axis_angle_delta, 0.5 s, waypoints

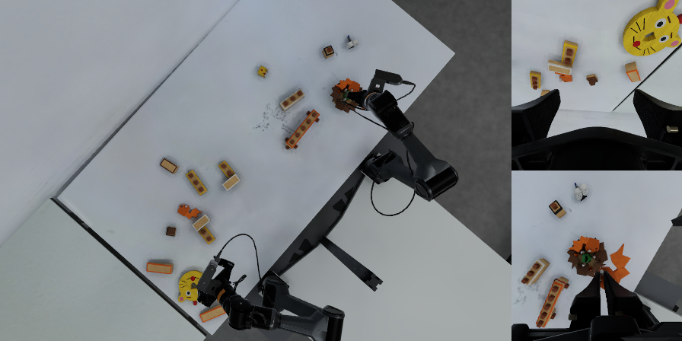R 207 -405 148, 15 -23 -96, -88 -47 -2, 6. L 213 368 170, 56 11 -82, -19 98 0, 100. Camera 284 52 1340, 3 -3 -100, -75 -66 0

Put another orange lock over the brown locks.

right position: 0.6 0.1 -3.1; rotation: 0.06 0.94 -0.33 1.6; gripper: 0.0
left gripper: 10.0
